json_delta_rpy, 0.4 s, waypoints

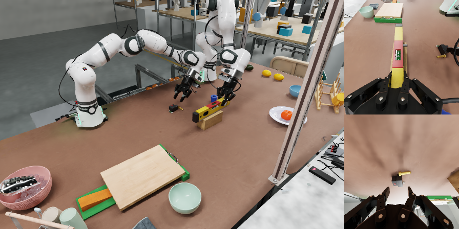R 193 24 74, 6 -66 -75, 100 7 2, 60. L 460 155 116, 2 -56 -83, -100 -1 -2, 33. Camera 1270 -850 857, -67 51 -55, 61 79 -1

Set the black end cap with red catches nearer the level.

{"right": {"position": {"x": -8.1, "y": -1.9, "z": -2.1}, "rotation": {"roll": -3.4, "pitch": 0.8, "yaw": 2.0}}, "left": {"grip": 0.00}}
